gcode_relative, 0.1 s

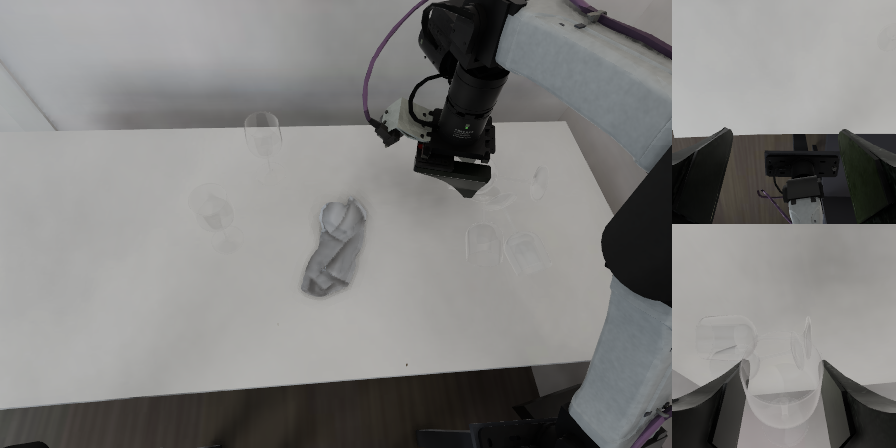R 377 -240 105, -2 -4 -100, 97 -26 -1, 58. L 273 357 299, 45 0 -89, 0 -100 0, 87. Camera 51 0 563, 48 -7 -88, -7 -100 4

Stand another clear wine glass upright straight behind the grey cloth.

T1 G91 G1 X0.1 Y-0.2 Z0.8 A0.0 B-0.2 C0.0 S16.6
